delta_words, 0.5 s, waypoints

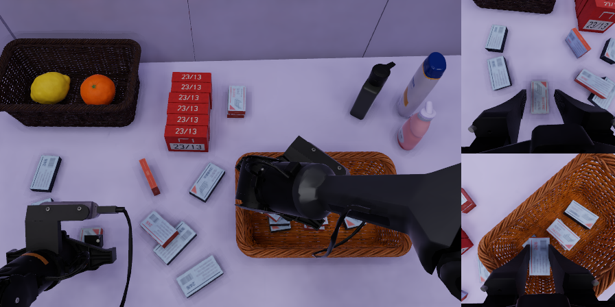R 95 616 247, 24 91 33, 76 4 -65, 33. L -260 639 168, 2 85 53, 100 -3 1, 54. Camera 685, 0 88 47, 100 0 0

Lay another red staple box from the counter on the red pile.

R left 6 up 42 away 17 tipaway 2 ccw 3 tipleft 3 open 1 L down 15 tipleft 1 open 1
